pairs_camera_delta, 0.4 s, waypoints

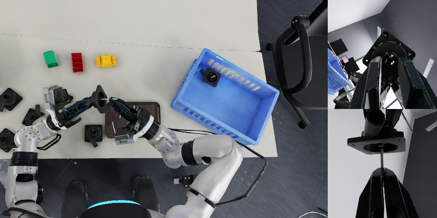R -122 -18 659, -73 -61 -30, -15 58 -80, 2. L -184 -20 670, 84 -44 -31, -20 28 -94, 17. Camera 860, 18 -21 -96

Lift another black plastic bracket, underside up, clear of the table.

R: position x=+0 y=+0 z=+2 rotation rx=-0.2 ry=+0.1 rz=+0.3 grip=-2 | L: position x=+0 y=+0 z=+1 rotation rx=-0.1 ry=-0.1 rz=+0.0 grip=-17
